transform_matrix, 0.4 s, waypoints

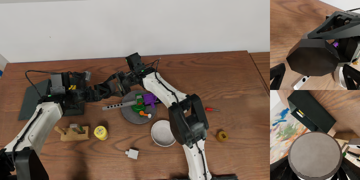R 435 101 161, -2 87 -49, -73 -35 -59, 62. L 407 138 182, 44 -69 -58, -31 -72 62, 90. Camera 55 -3 819, 48 -3 -88, -6 -100 -1
right matrix: 0.687 -0.726 -0.019 0.435 -0.342 -0.346 0.874 0.101 -0.641 -0.594 -0.486 0.161; gripper: 0.062
left matrix: 0.844 -0.306 0.441 0.407 0.097 -0.722 -0.685 0.138 0.528 0.621 -0.579 0.182; gripper: 0.090

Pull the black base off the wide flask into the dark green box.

right matrix: 0.682 -0.731 -0.020 0.435 -0.350 -0.350 0.869 0.101 -0.642 -0.586 -0.494 0.157; gripper: 0.050
left matrix: 0.850 -0.296 0.436 0.415 0.106 -0.715 -0.691 0.127 0.516 0.633 -0.576 0.172
